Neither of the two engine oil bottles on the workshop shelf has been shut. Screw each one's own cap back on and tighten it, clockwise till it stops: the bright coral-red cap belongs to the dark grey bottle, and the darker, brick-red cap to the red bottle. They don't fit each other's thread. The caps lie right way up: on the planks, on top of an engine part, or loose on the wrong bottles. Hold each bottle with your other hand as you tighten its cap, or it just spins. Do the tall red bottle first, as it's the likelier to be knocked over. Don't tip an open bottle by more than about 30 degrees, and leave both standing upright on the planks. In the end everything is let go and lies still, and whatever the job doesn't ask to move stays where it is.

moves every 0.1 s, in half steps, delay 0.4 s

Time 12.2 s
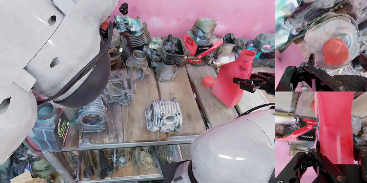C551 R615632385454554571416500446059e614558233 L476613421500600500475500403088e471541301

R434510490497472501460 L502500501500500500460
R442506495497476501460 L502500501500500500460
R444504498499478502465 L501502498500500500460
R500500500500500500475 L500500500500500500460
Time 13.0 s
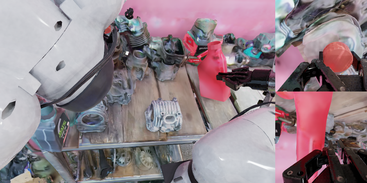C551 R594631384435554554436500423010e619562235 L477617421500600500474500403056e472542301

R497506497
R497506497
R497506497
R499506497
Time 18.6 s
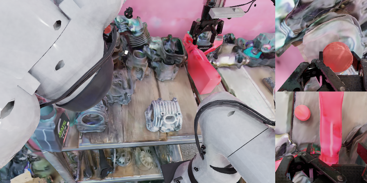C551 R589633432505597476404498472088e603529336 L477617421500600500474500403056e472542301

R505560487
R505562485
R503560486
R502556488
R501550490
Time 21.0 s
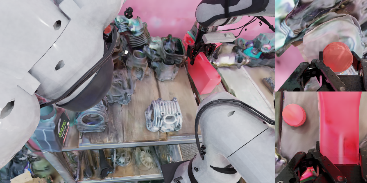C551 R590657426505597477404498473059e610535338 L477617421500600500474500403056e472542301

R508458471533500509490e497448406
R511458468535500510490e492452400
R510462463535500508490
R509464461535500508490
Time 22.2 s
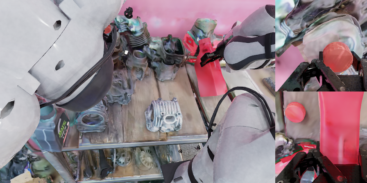C551 R593642411486593534406499465058e611519294 L477617421500600500474500403056e472542301

R510492470519470513490
R515494469516470514490
R516496472516472514490
R519498475514470515490
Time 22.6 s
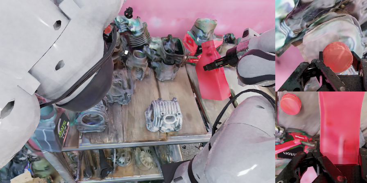C551 R593638403468583546416499445058e625535272 L477617421500600500474500403056e472542301

R521500476514470515490
R526502479513470517490
R528504480513470517490
R532508481511470518490 L500496500
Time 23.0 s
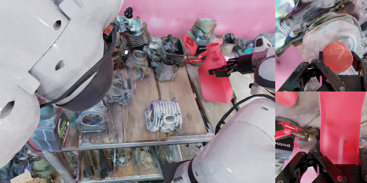C551 R595636397450572548430499429058e632559254 L477617421500600500474500403056e472542301

R533510484511470518490 L500492500
R536514489510470520490 L500486500
R535516491508474520490e526508543 L501482498
R525516496505484510490e519474536 L501488498
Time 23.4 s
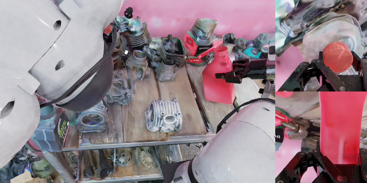C551 R599635393432559543447499415058e634578248 L477616421500600500474500403056e472542301

R520518498502488505490 L498488499
R518520498504488508490 L498490499
R527520496504488512490e516500533 L500486500
R522522499503488510490e517484536 L501488498
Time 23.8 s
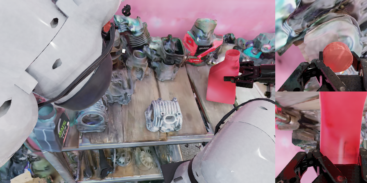C551 R605635391416544532463499407058e638588252 L477614421500600500474500404056e471541301

R510520501500492500490 L498494499
R510520501500494500490 L498494499
R514522496502496505490 L500492500
R518524496504494508490e509492524 L501490498
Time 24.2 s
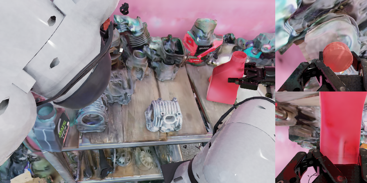C551 R608636390411536528470499405058e640587256 L477612421500600500474500404056e471541301

R513522500502494505490e511478529 L499494497
R504520501
R499518502498498493490
R501518498
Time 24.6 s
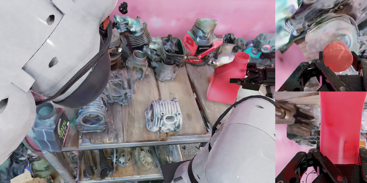C551 R610636390408531524475499403058e642585261 L477610421500600500474500404056e471541301

R501518498
R500518500
R500518500
R500518500
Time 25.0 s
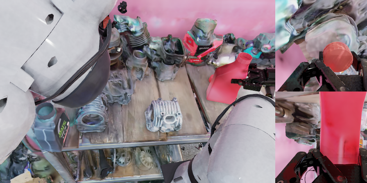C551 R611637390407529522477499403058e643582264 L477610421500600500474500404056e471541301

R500518500
R500518500
R500518500
R500518500
R500518500
R500518500
R500510500
R498502499
R487492500501500498490 L515502486502496501490
R477484499 L527502471504492501490
R458482494503500503490e492478487 L547502457506488502490
R448478491502502505490e489478482 L550502452506486502490
R458482492 L534500467504490501490
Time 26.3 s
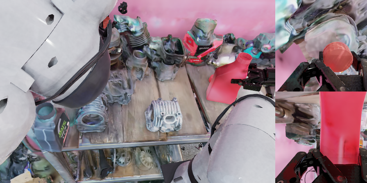C551 R611637390407530522477499403058e643581264 L477610420500600500474500403056e471540300

R460486495503502503490 L535498472503488499490
R453486494502500505490 L544496471503484499490
R441486494502500505490 L560494461503484499490
R441488494502502505490 L562494462502484501490
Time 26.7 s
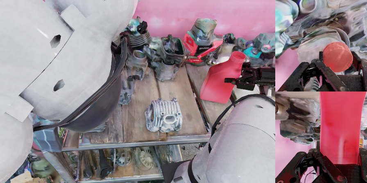C551 R602635389407528522477500403058e642579262 L486610412498600503483502402056e476539291

R446490492502502505490 L555494470501482498490
R446490490e494494487 L556494473499482497490
R445492494503502503490e494490492 L560492472499484497490
R445492494 L563492471499484497490
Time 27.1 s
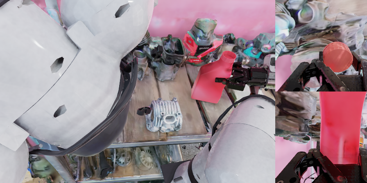C551 R591634388406526522477501403058e641579259 L497609405498600504494504400056e479539284

R444494491 L560494472499482497490
R444494491 L558492471498482499490
R444496491 L561492470498482499490
R446498490 L561494470497482497490
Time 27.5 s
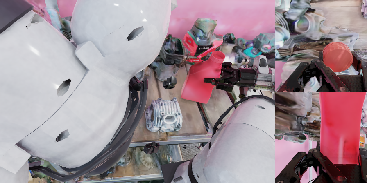C551 R579634387405523523477501403058e640579257 L509608399498600504507504400056e481540280

R454498493 L559494470497482497490
R460500493 L560494472499482497490e515518494
R461502495 L563494471498482499490e515520494
R472506497 L561494470498482499490
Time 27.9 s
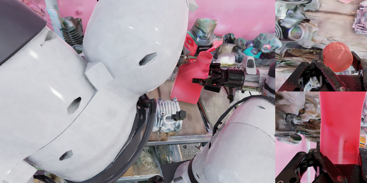C551 R567634385405523523477502403058e640578257 L522606392499600502521503402056e483542278

R484508499 L560492472498482499490
R494506498 L555490477498482499490
R496502499 L534496486500488500490
R498500499 L528498493501492498490
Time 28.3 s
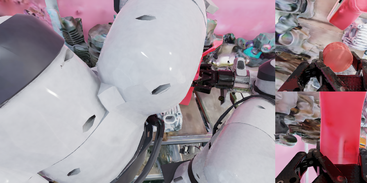C551 R558635383405523523476502403058e640578257 L535605385500600501534501406056e486545276

R498502499 L527496490499492497490
R500504500 L532496486498492499490
R500506500 L525498489498492499490
R500506500 L518498496498494499490
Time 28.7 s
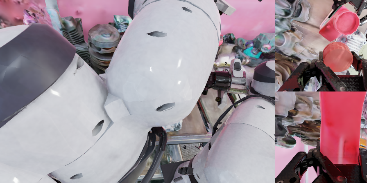C551 R557637383406523524476501403058e640579258 L545604381499600501544501410056e487547276

R500506500 L516498497500496500490
R500508500 L516498497500496500490
R500508500 L514500496
R500508500 L514498496498496499490
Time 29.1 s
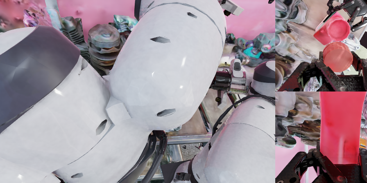C551 R557637383405522524476501403058e640579258 L550603378500600500549500413056e487548277

R500510500 L514498496
R500510500 L509500499
R500510500 Le504510499
R500510500 Le504508499
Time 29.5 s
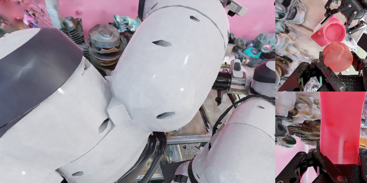C551 R557637383405522524476501403058e640579258 L553602377499600500551501414056e488549278

R501508498
R501508498
R501508498
R501508498
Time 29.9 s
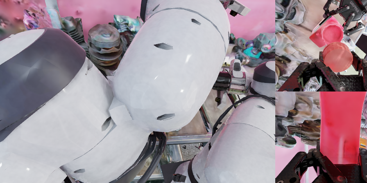C551 R557637383405522524476501403058e640579258 L554602376499600500552500415056e488550279

R501508498
R501508498
R501508498
R501508498
R501508498
R501508498
R501508498 L513504511
R501508498 L525510519499498502490
R501508498 L531516528498498506490
R501508498 L528520524496500507490
R501508498 L518520515496500505490
R501508498 L509522505496498505490
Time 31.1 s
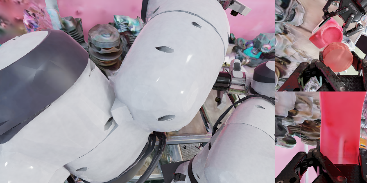C551 R557637383405522524476501403058e640579258 L556603377500600500552500415056e488551281

R501508498 L503524497
R501508498 L501526496e513514487
R501508498 L498524499
R501508498 L500522500
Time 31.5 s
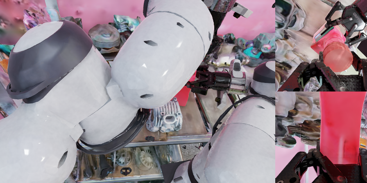C551 R557637383405522524476501403058e640579258 L560607382497600497553499415056e486558295

R501508498 L500518500
R501508498 L500510500
R501508498 L500510500
R501508498 L500514500
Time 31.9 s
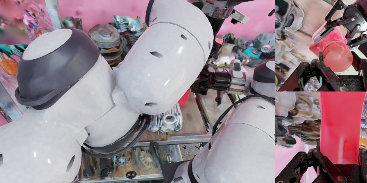C551 R557637383405522524476501403058e640579258 L560612381496600496553499415056e487561295

R501508498 L500518500
R501508498 L500514500
R501508498 L498506499
R499508497 L498506499e508508490
